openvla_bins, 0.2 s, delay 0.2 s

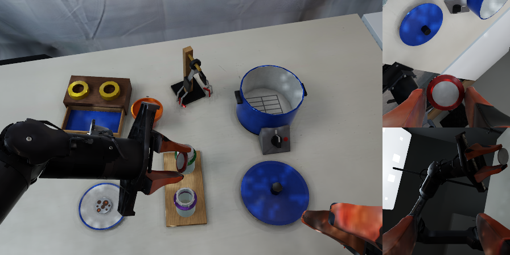R 159 102 393, -96 -26 9, 0 32 95, 54. L -22 53 529, 78 11 62, 24 -96 -14, 35. Camera 743, 0 -52 -86

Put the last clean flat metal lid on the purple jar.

128 128 128 128 128 128 138 143 133 113 114 141 122 61
